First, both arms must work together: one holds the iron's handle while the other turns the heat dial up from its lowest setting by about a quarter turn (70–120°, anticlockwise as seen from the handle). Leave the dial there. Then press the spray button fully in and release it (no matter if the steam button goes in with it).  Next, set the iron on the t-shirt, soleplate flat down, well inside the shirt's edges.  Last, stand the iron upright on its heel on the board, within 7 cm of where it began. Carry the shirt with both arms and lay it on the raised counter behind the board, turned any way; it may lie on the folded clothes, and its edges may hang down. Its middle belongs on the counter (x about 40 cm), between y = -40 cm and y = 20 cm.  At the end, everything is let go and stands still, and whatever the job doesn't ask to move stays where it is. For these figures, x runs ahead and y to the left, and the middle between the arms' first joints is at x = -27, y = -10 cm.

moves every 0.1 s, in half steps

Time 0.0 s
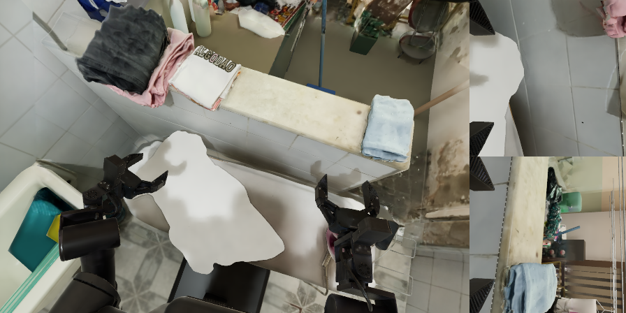C572 R575664290517526595598500482103e547694169 L435703310545561565582500443103e407690194

R498504494 L511502494502502499500
R496508489 L520502490502506499500
R495518478500504500500 L543506476504510499492
R492526469e496490426 L561508468506514500492
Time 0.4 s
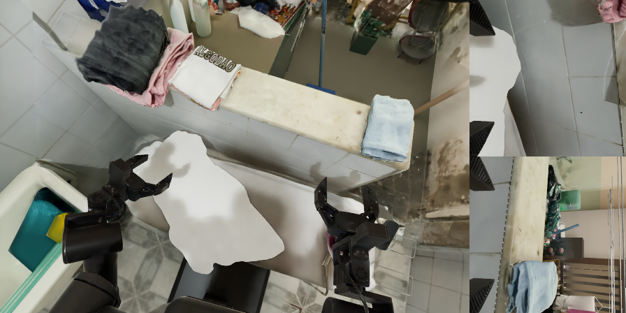C572 R574665287519525595598500481103e546693164 L441703308549559565579502439101e408689190

R489524478e512488438 L544510474504510499494e481482466
R500528473497504499500 L540510475504510499490e471478469
R496528466499506498500 L547510470506514505492
R485540461 L564512463504516501494
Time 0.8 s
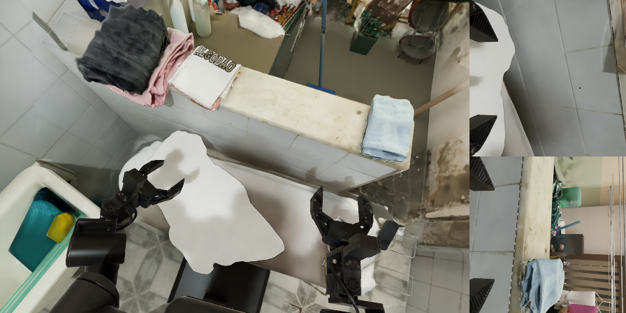C572 R573669282522524595598500478103e545690150 L452705303554556563574504433090e405686183

R483540459498504501495e502460401 L564512463506516500490
R484542455500504500495e511450394 L564514463506516500492e462472474
R483550453496502501500 L563516461504516499494e451470484
R483552453494504502500 L561518460504518501490
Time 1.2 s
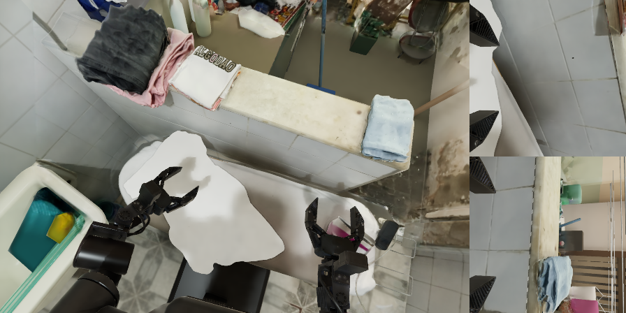C572 R571675273525523594597500475099e544682132 L465706296561552559566508425081e400681179

R484546455498506501500e501442424 L563516461506518500492
R482548455e511440429 L561514462506516500494
R480552456496502501500 L564514463506516500490e462484512
R486546454496506501500 L566514463506518500491e459488521
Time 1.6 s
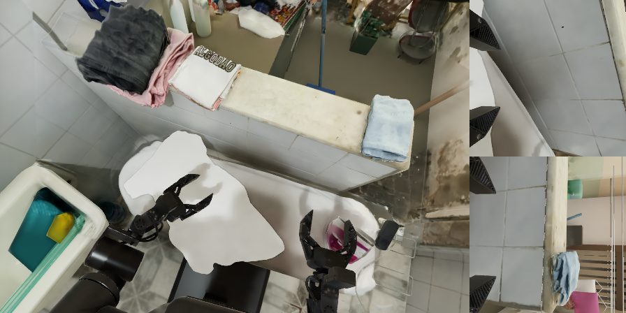C572 R568682265528522593596499471098e543671119 L478708290568548555557512419071e395679179

R484546455497504503500e500448454 L563514461505518503494
R484542455498504501495e506448458 L564512463506516500490
R481546454498504501495 L568508464508518498492
R482544455499504503500 L563512466506516500494
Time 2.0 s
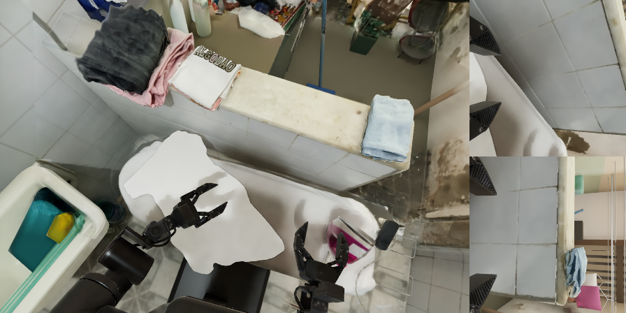C572 R566689257532521593595500468095e542662112 L491710282574546549547517413061e392679182

R486546454496506501500 L563508468506516500490
R486544454496506501500e500466479 L567506466508518500491
R484542457499504503500e507468481 L566508469508516500494
R482540457498502501500 L565508467506516500490
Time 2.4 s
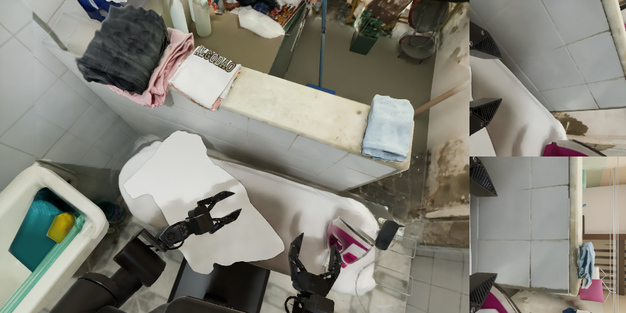C572 R563696248535521591593500464093e540656108 L504712275579544543537521410052e393681187

R486542454498504501500 L565506467508516500492
R486540454500506500500 L566506469508516498494
R488542456498506501495 L565508467508516498490
R489540457499506503495e506488494 L566506469508516500491
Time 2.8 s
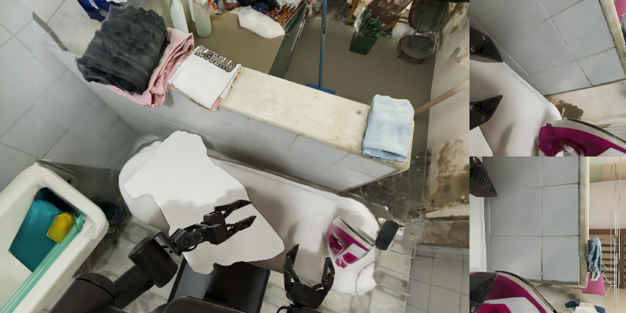C572 R561703240539520590592500460092e537652106 L517714269584541536527526407041e396685192

R491536459e511492496 L564506469508516500494
R495538464498502501500 L566504469508516500490
R506540467499506498500 L567506466508516500492
R509536468500506500500 L568504468508516498494
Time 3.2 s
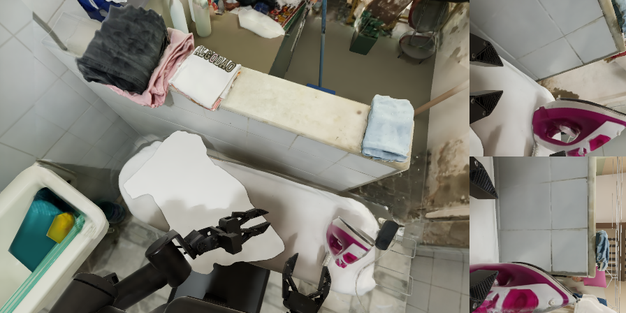C572 R561710232542520589590500457089e538652105 L530716262587540529516531406031e401689197

R517536474500504500500e516508505 L566506469508516498490
R526534477500506500500e523512507 L566506469508518500492
R528534481 L566506469508516500494
R532532482502504499500 L566502471508516498490
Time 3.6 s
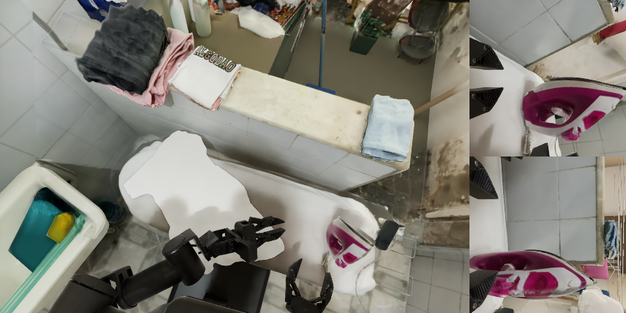C572 R566716227545519587589500454089e540654106 L543718255590538520505536407022e408692203

R538534482501506497500 L568504468508516498491
R541532485 L564504471508516500494
R539530485502504499500 L565504467508516500492e537510545
R539528485502506499500 L566504469510516499493e536508549
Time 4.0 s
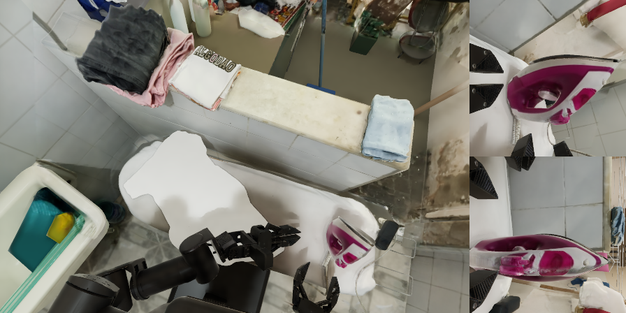C572 R574723224548518586587501451089e541657108 L556720248592537512495541409012e415694209

R534528487 L559504473508514500495
R521516493 L539498485506508498500
R518512497499502498500 L533498485504508499500
R518510497 L531504486504508499500e519500534
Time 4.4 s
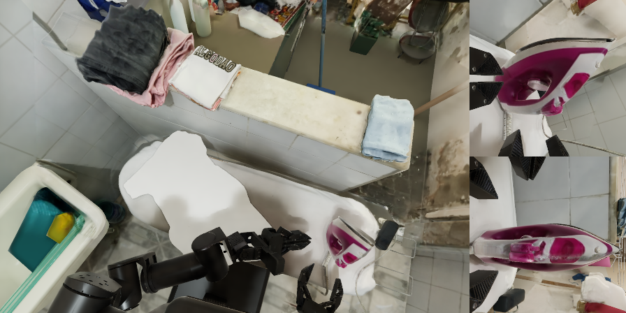C572 R578727222550518585586500449089e542660110 L564720244593536507489544411008e421695214

R517510495 L531500486504508499500e518500538
R513508496502502499500 L522502491504508501500
R511506496 L519502494
R510506497 L517500493502504499500
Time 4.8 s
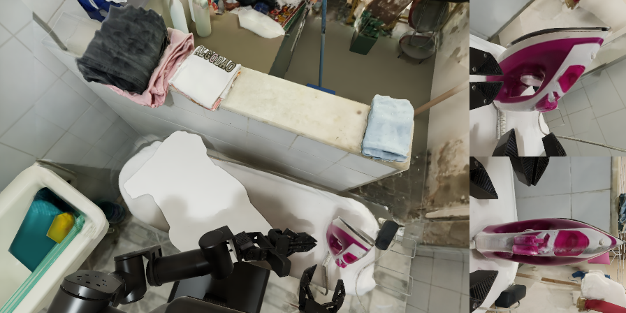C572 R581728221550518585586500449089e542661111 L568721242593536504486546412008e424695219

R508504498 L514500491502504499493e506498525
R508504500 L511500494502502499493e505496528
R508502500 L510502497504502501500
R508502498 L510504497
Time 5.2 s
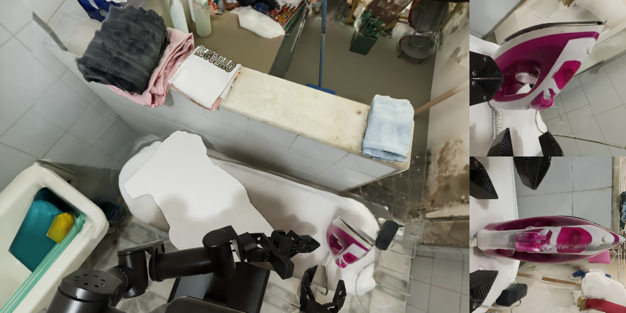C572 R582729221551518584586500449089e543661111 L571721241593536503484547413000e426695222

R508504498500502500500 L509502495502504499500
R506502498 L508500498e503498518
Le500498515
hold
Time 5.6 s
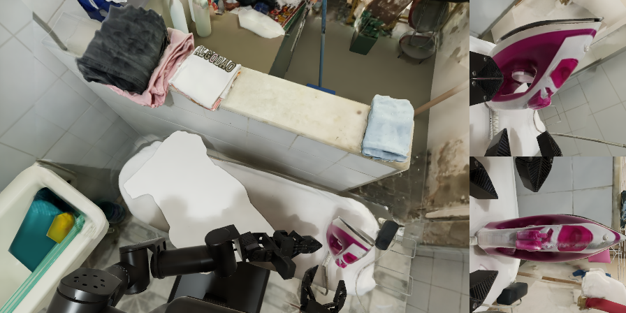C572 R582729221551518584586500448089e543662111 L572721240594535501483548414000e427695224

L498504501
L498504501
hold
hold
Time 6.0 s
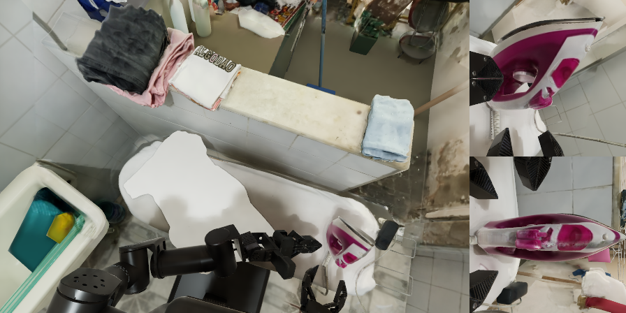C572 R583729221551518584585500448089e543662112 L572721240594535501483548414000e426695224

hold
R507506510500502500492
R517510522500502500492
R527512538502500499484
R530512547502500499488
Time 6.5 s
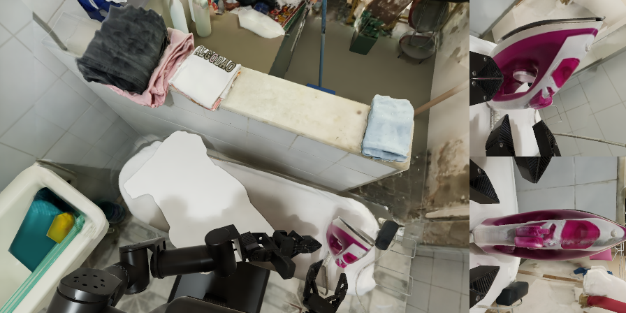C572 R587732225552518583585501447077e544665114 L572721240594535501483548414000e426695224

R528508548499500498489
R525506545499500498494
R520502536
R515500527
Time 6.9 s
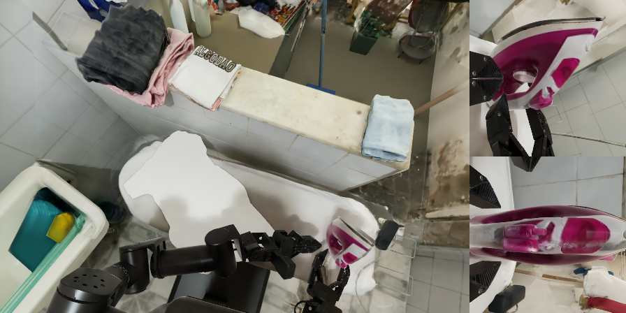C572 R591733233553518583584500446069e546670118 L572721240594535501483548414000e426695224

R509500514502498499460
R502500506502498499460
R501500502500500500460
R499500503500500500460
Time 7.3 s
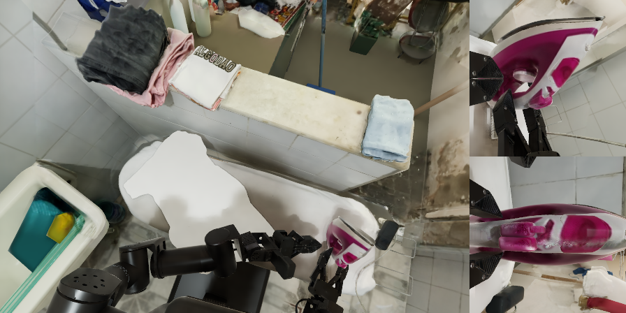C572 R592733234553517583584500446045e547670119 L572721240594535501483548414000e426695224

R499500503500500500460
R499500503500498500460
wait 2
R492500494
R484500488500494500490
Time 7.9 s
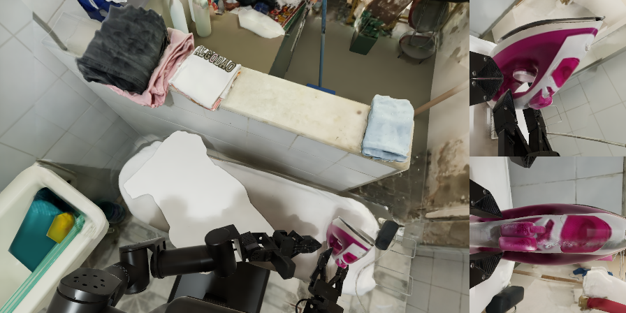C572 R591733234552517584585500447045e547670119 L572721240594535501483548414000e426695224

R477500480500492500490
R479500479500492500490
R481500481500494500490
R484500484500494500490
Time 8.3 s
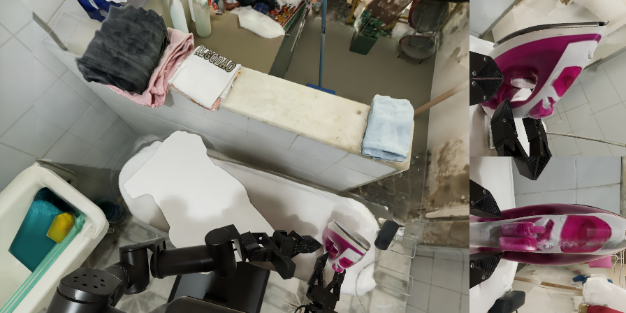C572 R588733230548517586587500451045e547668117 L572721240594535501483548414000e426695224

R487498485
R489498487500496500490
R488498487
R488498487500496500490
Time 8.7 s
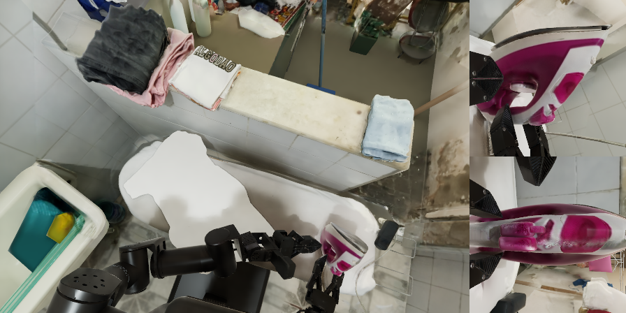C572 R586733228546517587589500454045e547667116 L572721240594535501483548414000e426695224

R491498490
R494498494
R497498497
R497498497
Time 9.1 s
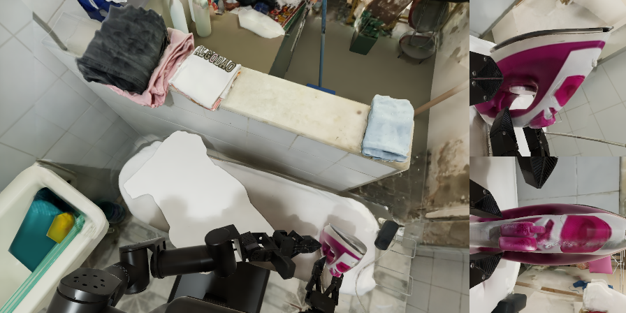C572 R585733228545517588589500454045e547666115 L572721240594535501483548414000e426695224

R497498497
R497498497
hold
hold
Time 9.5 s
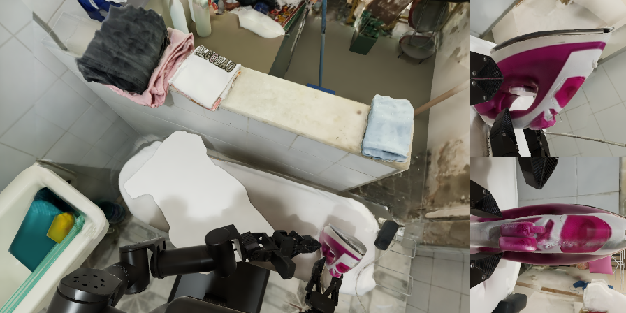C572 R585733227545517588589500454045e547666115 L572721240594535501483548414000e427695224

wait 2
L515502487
L530504476
L542500466
L542498468499500496500
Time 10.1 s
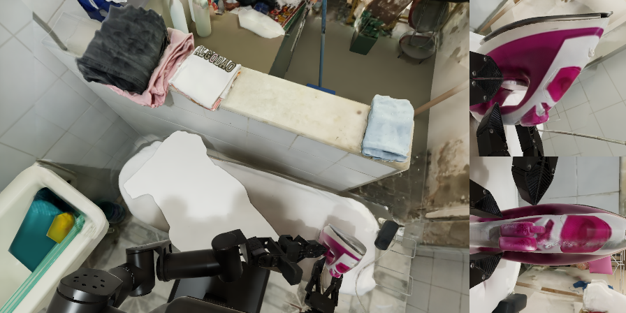C572 R585733227545518588589500454045e547666115 L577723236593535502483548414000e431695223

L533500479e528496514
L524504488e520494525
L520504498
L519500494
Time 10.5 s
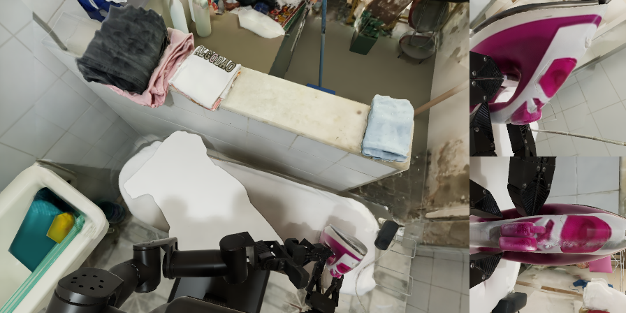C572 R586733227546517587589500454045e547666115 L582724234594535501484547413000e435694226

R497500503 L517498493
R491500505 L514498491e512496517
R487500506 L509500495e507494523
R483502507 L503504497
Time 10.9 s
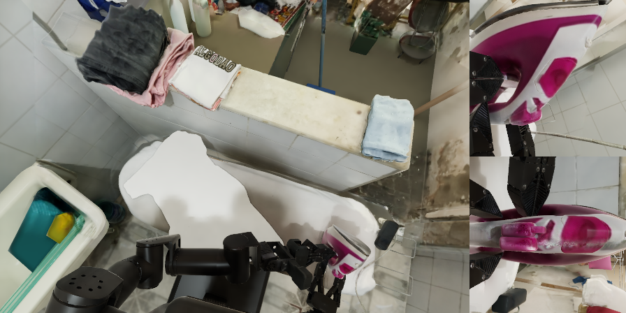C572 R587733226547517587588500452045e548666115 L583724234594534502484548413000e437694228

R483502507 L500506500
R483502505 L498508501
R481500506 L499510503
R483500507 L499510503e500494521
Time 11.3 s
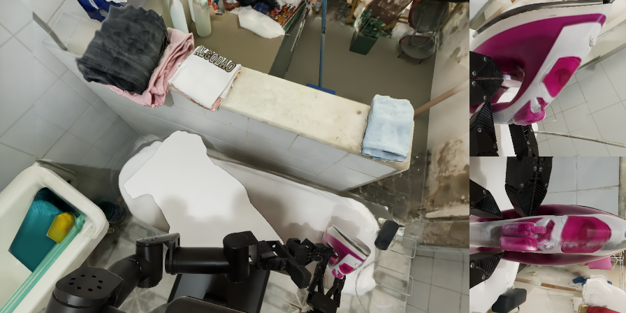C572 R587733226547517587588500452045e548666115 L583725234594534502484547413000e437693229

R483500507 L499510503e501494525
R483500507 L499512504
R483500507 L501510502
R483500507 L504504499
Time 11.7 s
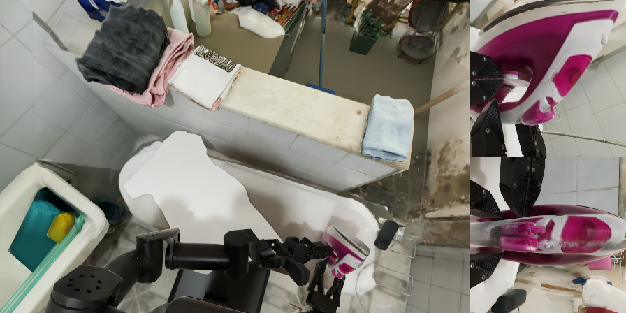C572 R587733227547517587588500453045e548666115 L583728235594535502484548414000e437693232

R485502505 L506502498
R487502504 L507500496e507494517
R490500503 L509496495e508494518
R492500502 L511492494
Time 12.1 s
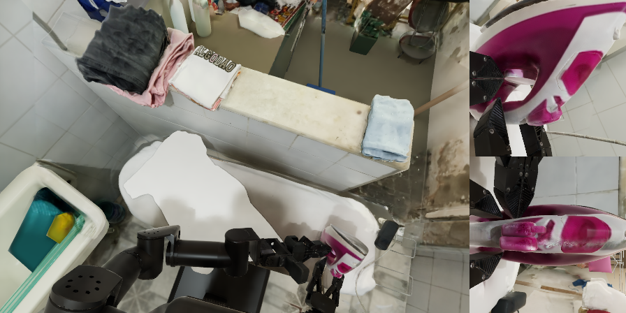C572 R586733227545517587589500454045e548666115 L582731236593536502484547413000e437692234

R494502502 L513492494
L514490491
L514488491
L516488491
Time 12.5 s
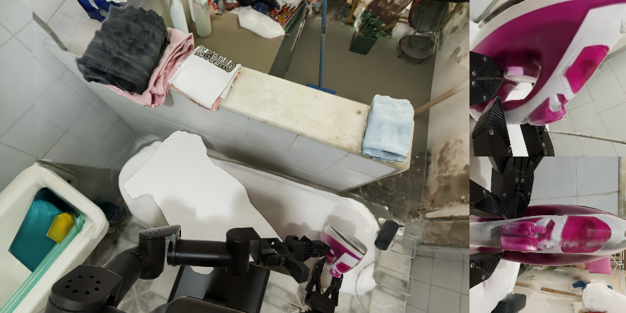C572 R585733227545517588589500455045e547666115 L583732236593536502483547413000e438692234

L516488491e513494515
L517488493e514492517
L515490495
L513494496
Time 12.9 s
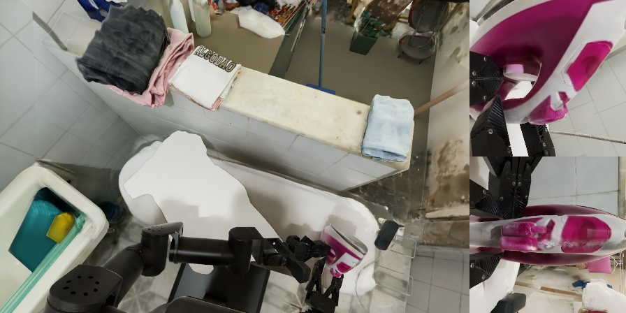C572 R585733227545517588589500454045e547666115 L585733236593536502483547414000e440691236

L510496499
L507498502
L494500508
L483500514e485496519
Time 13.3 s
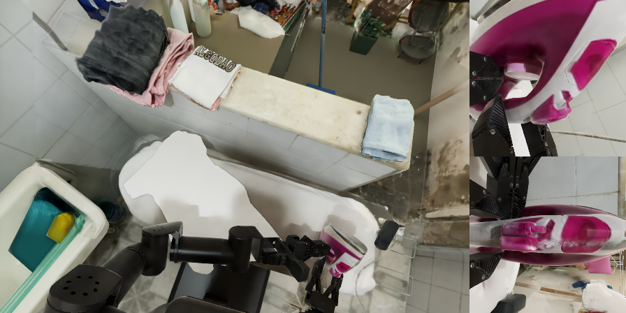C572 R585733227545517588589500455045e547666115 L584734237594535501484547413000e439691237

L469500520e470496524
R504500499 L459496523
R504500499 L462506499496514501524
R504500499 L471514482493522504524
